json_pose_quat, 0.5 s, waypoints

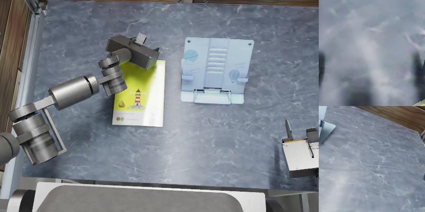R 309 -407 155, 93 1 -36, 14 -94 31, 82. L 607 69 27, 62 -29 -73, -42 -91 0, 82. Camera 62 -11 957, 33 2 -94, 5 -100 0
{"right": {"position": [0.309, -0.407, 0.155], "rotation": [0.091, 0.813, 0.146, 0.557], "gripper": 0.082}, "left": {"position": [0.607, 0.069, 0.027], "rotation": [0.080, 0.910, -0.198, 0.357], "gripper": 0.082}}

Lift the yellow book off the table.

{"right": {"position": [0.309, -0.408, 0.155], "rotation": [0.091, 0.813, 0.146, 0.556]}, "left": {"position": [0.607, 0.068, 0.022], "rotation": [0.081, 0.910, -0.197, 0.355]}}
